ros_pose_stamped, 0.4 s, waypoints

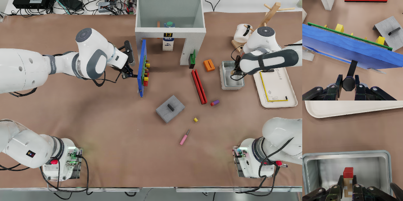R 465 -486 75, 0 -5 -100, -100 3 -1, 17. L 380 139 210, 8 -38 -92, -97 -23 1, 23. Camera -89 21 1043, 35 1 -94, 0 -100 -1
right_pose: {position: {x: 0.4647, y: -0.4858, z: 0.0752}, orientation: {x: 0.696, y: -0.717, z: 0.020, w: 0.016}}
right_gripper: {position: 0.0166}
left_pose: {position: {x: 0.3803, y: 0.1386, z: 0.2104}, orientation: {x: 0.771, y: -0.606, z: 0.151, w: 0.127}}
left_gripper: {position: 0.0227}

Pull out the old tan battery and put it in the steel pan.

right_pose: {position: {x: 0.4689, y: -0.4757, z: 0.0372}, orientation: {x: 0.697, y: -0.717, z: 0.001, w: 0.003}}
right_gripper: {position: 0.0000}
left_pose: {position: {x: 0.3802, y: 0.1387, z: 0.2104}, orientation: {x: 0.771, y: -0.606, z: 0.150, w: 0.127}}
left_gripper: {position: 0.0000}
